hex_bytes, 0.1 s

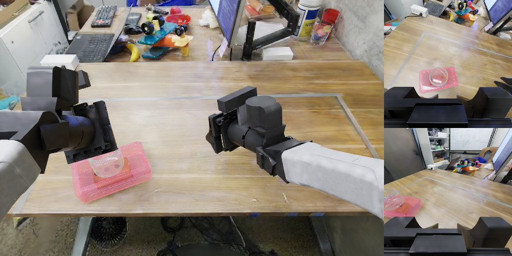R 59 506 447, -54 38 75, 82 4 57, 49. L -199 424 333, -3 73 69, 96 -16 22, 48. Camera 631, -1 73 68, 100 1 0

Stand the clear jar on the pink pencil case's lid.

80080080080080080051E7FE7FE7FD800800800544
